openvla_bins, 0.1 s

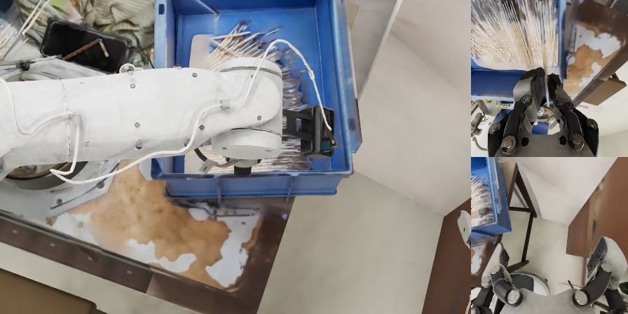R 346 81 734, 16 -53 83, 98 17 -7, 120. L 12 -6 885, 0 19 98, -3 98 -19, 3. Camera 1008, 0 -34 -94

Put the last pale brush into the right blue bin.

128 128 128 128 128 128 255 128 124 137 130 128 126 0
